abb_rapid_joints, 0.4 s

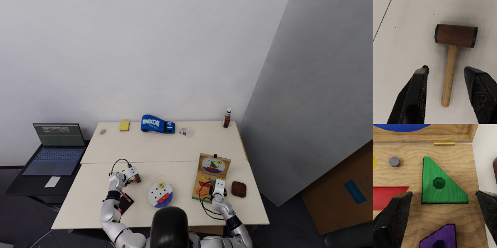R joints -13 -53 9 -22 87 37 -57, 313 -246 57, 73 -22 -65, -28 -96 1, 66. L joints -60 60 -46 39 -10 25 -56, 382 296 70, 43 -11 -90, -77 -56 -30, 35. Camera -62 -44 1023, 69 -2 -73, -3 -100 0
T_ROB_R: MoveAbsJ [-13.2,-53.5,9.0,-22.0,86.9,37.4,-56.5], vmax, fine, tool0;
T_ROB_R: g_MoveTo 66.0;
T_ROB_L: MoveAbsJ [-60.1,59.6,-45.7,39.0,-9.7,24.5,-56.3], vmax, fine, tool0;
T_ROB_L: g_MoveTo 35.4;

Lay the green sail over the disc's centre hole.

T_ROB_R: MoveAbsJ [-12.9,-52.7,9.8,-21.0,84.6,36.3,-54.9], vmax, fine, tool0;
T_ROB_R: g_MoveTo 66.9;
T_ROB_L: g_MoveTo 35.9;
